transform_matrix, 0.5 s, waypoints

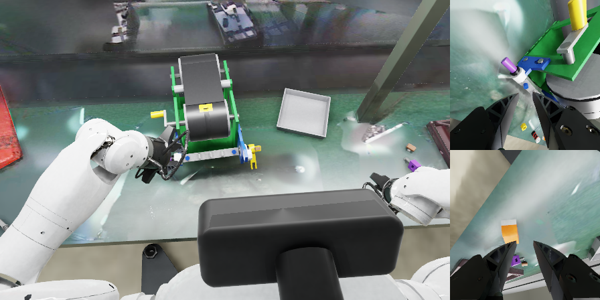R 327 -430 65, 39 -26 -88, 68 73 8, 32. L 418 150 143, 36 -39 -85, 70 -49 52, 35. Camera 11 48 872, 50 -3 -87, -5 -100 0
right matrix: -0.627 0.675 0.389 0.327 0.626 0.733 -0.265 -0.430 -0.464 0.077 -0.883 0.065; gripper: 0.032
left matrix: 0.622 0.697 0.357 0.418 0.777 -0.493 -0.391 0.150 -0.097 0.521 -0.848 0.143; gripper: 0.035

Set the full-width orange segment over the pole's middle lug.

right matrix: -0.656 0.651 0.381 0.309 0.567 0.759 -0.321 -0.452 -0.498 0.005 -0.867 0.066; gripper: 0.033
left matrix: 0.621 0.698 0.357 0.418 0.778 -0.492 -0.391 0.150 -0.097 0.521 -0.848 0.143; gripper: 0.036
